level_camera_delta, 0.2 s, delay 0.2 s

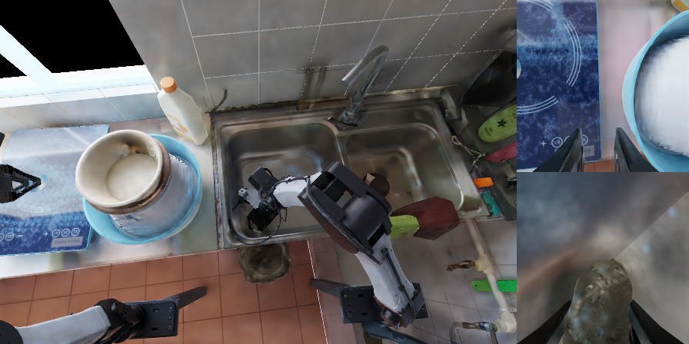R -11 826 138, -40 88 -27, 55 47 69, 41. L -467 463 158, 11 91 40, 99 -14 6, 26. Camera 859, 0 93 36, 100 0 0

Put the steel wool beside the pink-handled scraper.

R501500500500500500479 L500500500500500500501
